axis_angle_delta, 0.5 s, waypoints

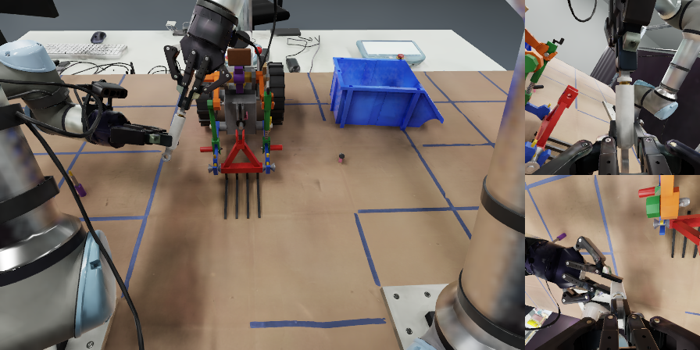R 389 115 255, -38 42 -83, -19 -91 -37, 9. L 361 153 188, -33 -94 2, -79 29 54, 21. Camera -127 -1 562, 71 -5 -70, -5 -100 1

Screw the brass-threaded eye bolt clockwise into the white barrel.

right position: 0.0 0.0 -0.2; rotation: -0.38 0.42 -0.83 62.8; gripper: 0.0
left position: 0.0 0.0 -0.1; rotation: 0.08 -0.87 -0.49 0.7; gripper: 0.0
